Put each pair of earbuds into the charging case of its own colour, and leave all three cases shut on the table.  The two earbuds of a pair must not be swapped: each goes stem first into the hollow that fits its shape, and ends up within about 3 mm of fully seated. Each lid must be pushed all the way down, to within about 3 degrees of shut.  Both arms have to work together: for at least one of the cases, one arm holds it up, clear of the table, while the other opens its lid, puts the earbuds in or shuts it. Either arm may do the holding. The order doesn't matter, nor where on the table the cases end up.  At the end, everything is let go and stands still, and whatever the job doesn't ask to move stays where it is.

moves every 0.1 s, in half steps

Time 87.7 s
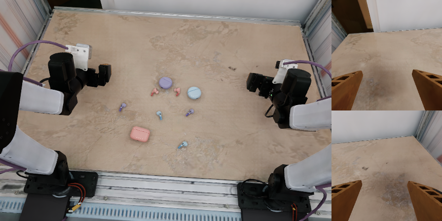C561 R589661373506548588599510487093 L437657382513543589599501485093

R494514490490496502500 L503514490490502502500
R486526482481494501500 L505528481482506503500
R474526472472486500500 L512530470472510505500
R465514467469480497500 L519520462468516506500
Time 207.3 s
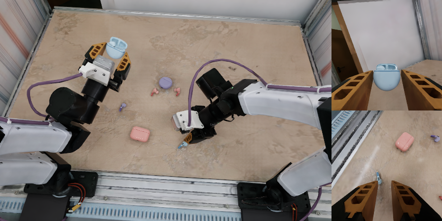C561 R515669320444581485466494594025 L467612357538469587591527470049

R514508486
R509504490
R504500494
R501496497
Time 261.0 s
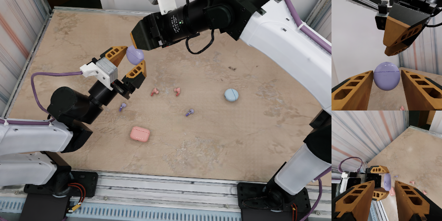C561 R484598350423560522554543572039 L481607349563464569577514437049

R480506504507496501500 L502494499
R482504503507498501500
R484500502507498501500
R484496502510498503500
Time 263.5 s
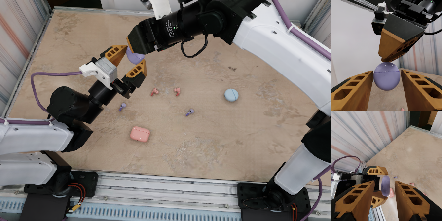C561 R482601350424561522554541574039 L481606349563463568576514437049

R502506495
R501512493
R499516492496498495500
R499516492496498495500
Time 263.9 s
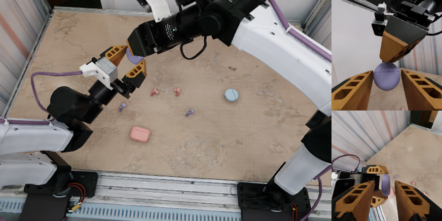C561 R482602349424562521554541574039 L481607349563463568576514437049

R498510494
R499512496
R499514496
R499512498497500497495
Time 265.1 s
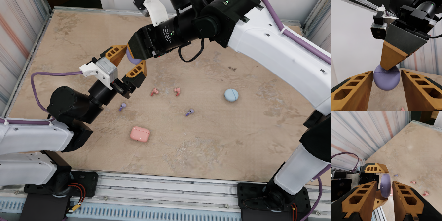C561 R481605349425563519554541573029 L481607349563463568576514437049

R502496499
R502496499
R502496499500500500495
R501496502500500500495
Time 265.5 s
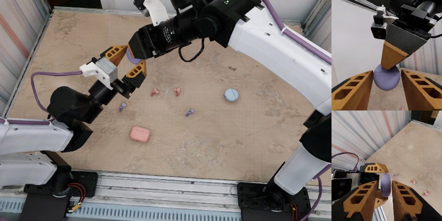C561 R481605349425564519554541573026 L481607349563463568576514437049

R501498502500500500495
R501498502502500499495
R500500500500500500495
R499498498501500502495
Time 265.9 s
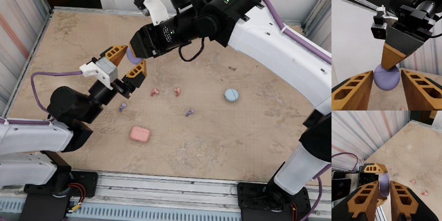C561 R482605349426564520555541573020 L481607349563463568576514437049

R499498498501498502495
R499498498501498502495
R499498498501498502495
R501498502494498507508
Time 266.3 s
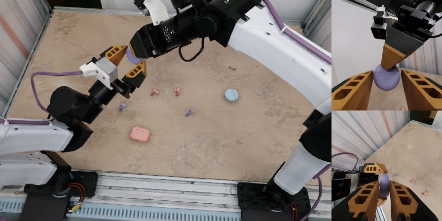C561 R482605349426564520555541573019 L481607349563463568576514437049

R503498503487498512500
R503496501478496520500
R503496501468492528500
R500498500463492532500
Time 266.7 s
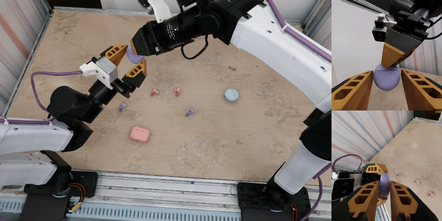C561 R482604349421560513551552569019 L481606349563463568576514437049

R500498500460490535500
R501498502458490536500
R501496502457490537500
R499496503457490539500
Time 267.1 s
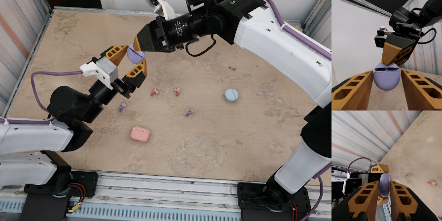C561 R483604350412548500539571559019 L482606349564463568576514437049

R499496503457490539500
R499496503457490539500
R499494503458490536500
R499494503460490535500
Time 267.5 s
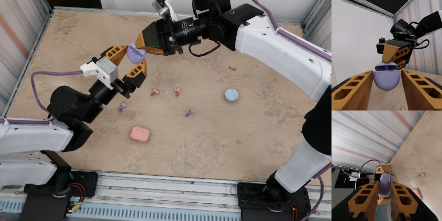C561 R483604350405531490524587543019 L482606349564463568576514437049

R499494503460490535500
R498494501463490532500
R498492501468490528500
R498492501475492523500
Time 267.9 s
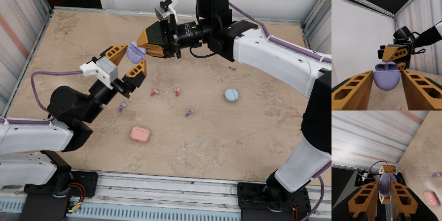C561 R483604351403515484510596528019 L481606349563463568577514437049

R500492500480494519500
R500494500488496513500 L501502497
R500496500493498509500 L501504497
R502498499498498505521 L504506499
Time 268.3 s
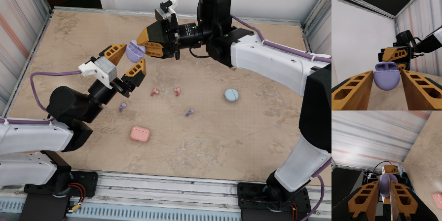C561 R483603351402508481504598521023 L481606349562462568577514438049

R503500501500498504521 L504508499
R503502501501498502512 L504508499
R502508499 L502506499
R500512500
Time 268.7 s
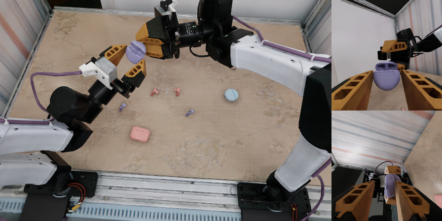C561 R483602351402506480502598522039 L481606349563463569577514437049

R500512500
R500508500
R500506500
R500502500
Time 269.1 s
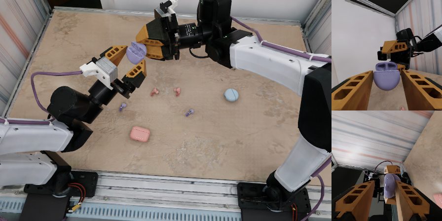C561 R483603351402507480502598521039 L481607349563464569577514437049

hold
hold
hold
hold
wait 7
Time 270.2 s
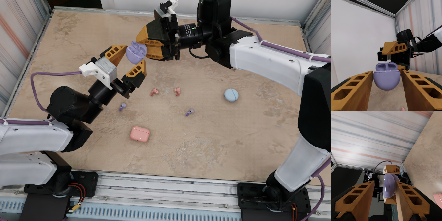C561 R483603351402507480503598521039 L481607349563463569577514437049

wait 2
R504496505501502502500
R508496510
R517494517498506501500
R527492526496508500500
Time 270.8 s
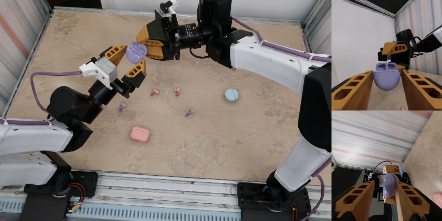C561 R483604352402507481503598521039 L481607349563463569577514437049

R537496539499508498500
R542502546501506497500
R532510548514498497500
R521516548527490498500
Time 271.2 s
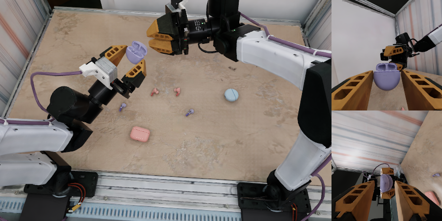C561 R489605359402509484506597522039 L481607349563463569577514437049

R510526546539484500500
R505536539546482501500
R501544534550480501495
R495546530553480503495
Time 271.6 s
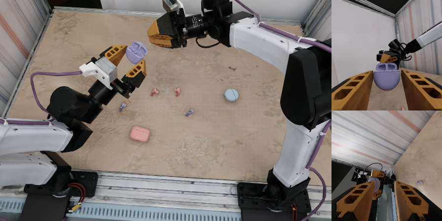C561 R488612367403514480504590543036 L481607349563463569577514437049

R488550524553480504495
R483556517555480504500
R476562510555478502500
R467566504554478500500
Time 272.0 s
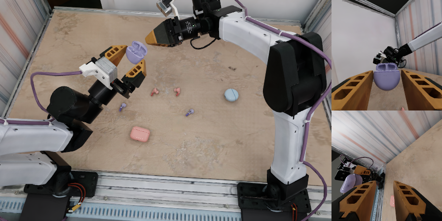C561 R486621372405519476498575566033 L481607349563463569577514437049

R461572494553476498500
R453578484552474496500
R450582477552474494500
R452584476551474493500
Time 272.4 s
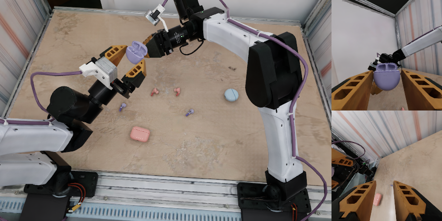C561 R479633370409527470490556582033 L481607349563463569577514437049

R468560480536480494500
R470558480536478494495
R471562475536476494495
R477550479528482495500
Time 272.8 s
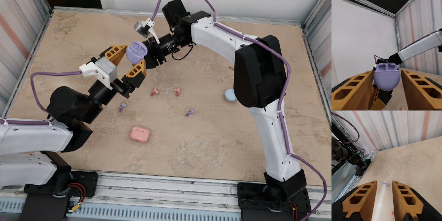C561 R474642368412535467481539590028 L481607349563463569577514437049

R472562468527478493500
R470570462529474493500
R475556471523478493500
R476560467523476493500
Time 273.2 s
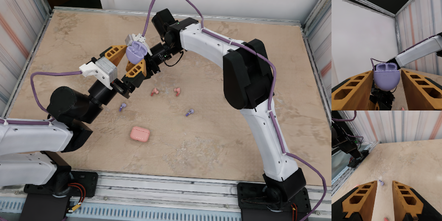C561 R469651364417542463471526592028 L481607349563463569577514437049

R479562463525472492500
R478562461528470495500
R478564457526470494500
R487550462517478493500
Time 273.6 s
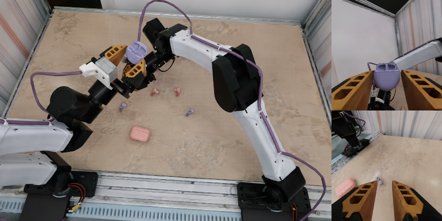C561 R466659360423549458459513590028 L481607349563463569577514437049

R489540468515480494500
R491532473513482495500
R493528477511484496500
R493530473507484495500
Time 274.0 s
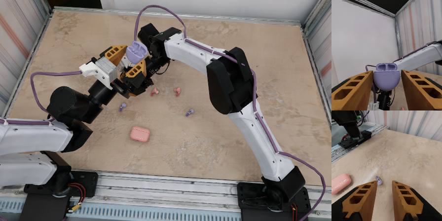C561 R464663358427553457452504587028 L481607349563463569577514437049

R495528472504486494500
R494526474502488495500
R497520477500490496500
R496520478500490496500
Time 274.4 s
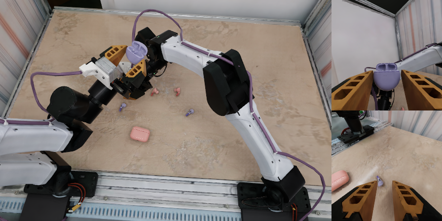C561 R464666356429555456447500585028 L481607349563463569577514437049

R496520478500490496500
R496518478498492494500
R497516477498494494500
R498514479496494495500
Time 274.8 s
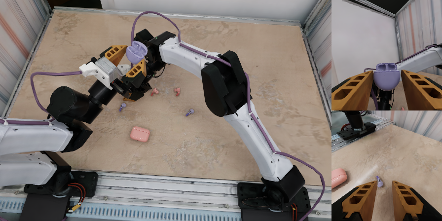C561 R463668355431556455444497583028 L481607349563463569577514437049

R499512481495496493500
R500512483493498494500
R500510483493498494500
R500510483493498494500
R500510483491498495500
R500510483491498495500
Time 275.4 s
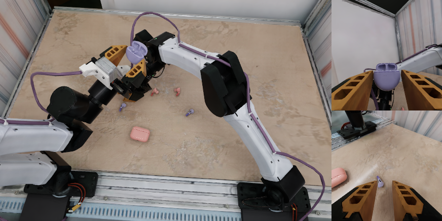C561 R463668354431557454443497582028 L481607349563463569577514437049

R499508486493500494500
R500504489494500496500
R500498496
hold
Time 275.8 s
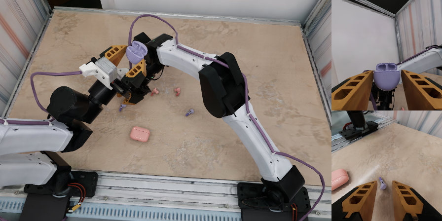C561 R463669352433557453442500582028 L481607349563463569577514437049

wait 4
R502508499
R502514495497498499500
R501522493
R503528490
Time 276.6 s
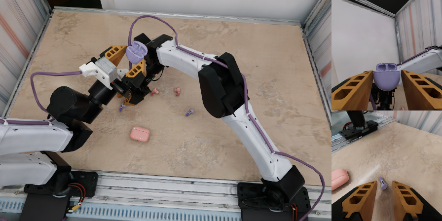C561 R463671352433557452442502582028 L481607349563463569577514437049

R501526493500496500500
R500524494
R500520496
R499520496
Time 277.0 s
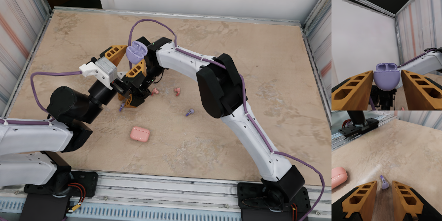C561 R464674352434557451442504582028 L481607349563463569577514437049

R497516497503494503500
R497516497503494503500
R497518497503494503500
R500510496503496503500
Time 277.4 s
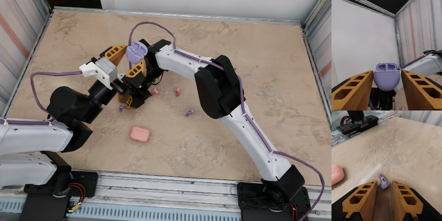C561 R463676352435557450442505581028 L481607349563463569577514437049

R499502496503496503500
R499500496504496505500
R499498496504496505500
R499500496504496505500
R499500496504496505500
R499500496503496503500
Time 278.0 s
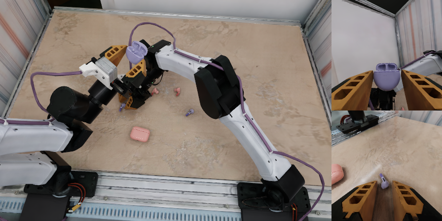C561 R464677352435557450441504581028 L481607349563463569577514437049

hold
R497498497
hold
hold
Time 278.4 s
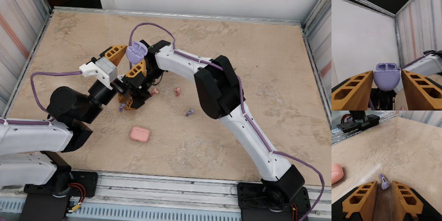C561 R463677351435557450440503580028 L481607349563463569577514437049

hold
hold
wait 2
R501498502500500500495
R501498502500500500495
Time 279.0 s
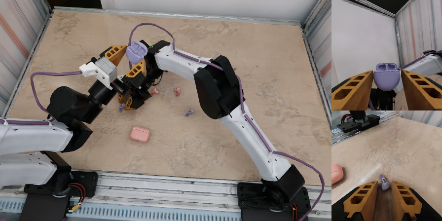C561 R463677351435557450440503580025 L481607349563463569577514437049

R501498502500500500491
R501498502500500500491
R501498502500500500491
R501498502500500500492
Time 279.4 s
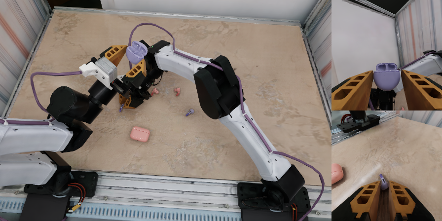C561 R463677351435557450440502580014 L481607349563463569577514437049

R501498502500500500493
R501498502500500500495
R501498502500500500495
R500500500500500500506
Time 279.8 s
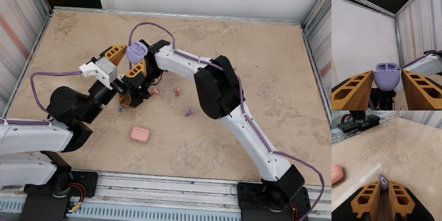C561 R463676351435557450440501580014 L481607349563463569577514437049

hold
hold
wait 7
R505498496497500497500
R507492495
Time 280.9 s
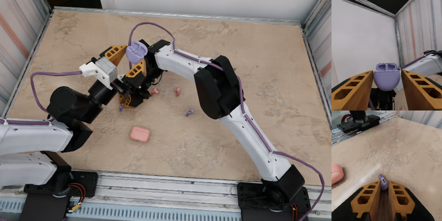C561 R463676351435557450440502580014 L481607349563463569577514437049

R510478498498502494500 L501502502
R511466506502504495500 L501502504
R527448524505510491500 L513514501494500502500
R540430542508516488500 L526524500491502506500
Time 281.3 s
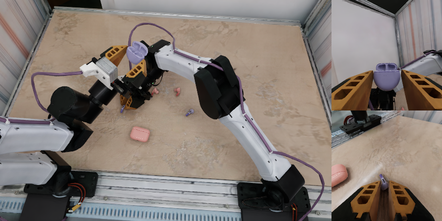C561 R465677350437558448440507580014 L482607349564464568576514436049

R541424544510516487500 L524524501491502506500
R556414555510524487500 L527532504490502506500
R567410559511528485500 L530536505488500507500
R576412560510530483500 L538540502486502508500
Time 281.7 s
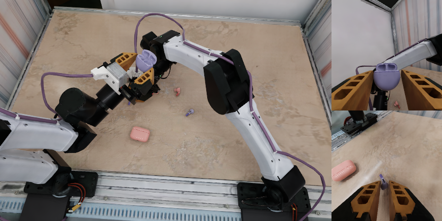C561 R473671356437563455448509585014 L487613347569471566572513432049

R559426550510526487500 L526524505491498504500
R563434546507526484500 L526520507493496503500
R571438538505528481500 L530522505491496504500
R582434543507530480500 L538526502491498506500
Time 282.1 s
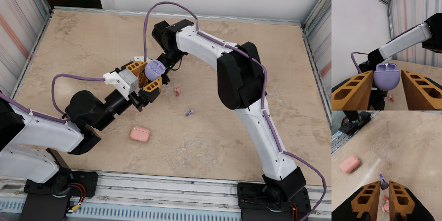C561 R481666362437568462458512590014 L493620345573478565568512428049

R569434537507526484500 L526512507494496502500
R571428536509528486500 L527516509495496504500
R577432532508530482500 L530518505495498504500
R588432527506532478500 L541526501493500505500
